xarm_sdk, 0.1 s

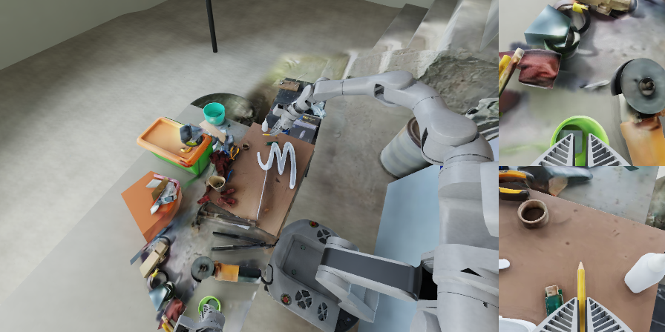R 598 -458 60, 44 17 -88, 37 -93 0, 6. L 447 433 142, 36 -12 -92, 11 -98 17, 11. Camera 338 315 1007, 25 -46 -85, -88 -47 0
right.set_servo_cartesian([597.9, -458.1, 60.1, 179.9, -28.2, 21.5])
right.set_gripper_position(40)
left.set_servo_cartesian([447.3, 433.4, 142.4, 169.4, -19.8, 9.8])
left.set_gripper_position(77)

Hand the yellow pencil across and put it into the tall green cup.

right.set_servo_cartesian([598.6, -458.0, 62.7, 179.7, -28.5, 21.7])
right.set_gripper_position(0)
left.set_servo_cartesian([447.0, 432.8, 142.8, 169.4, -19.9, 9.9])
left.set_gripper_position(91)
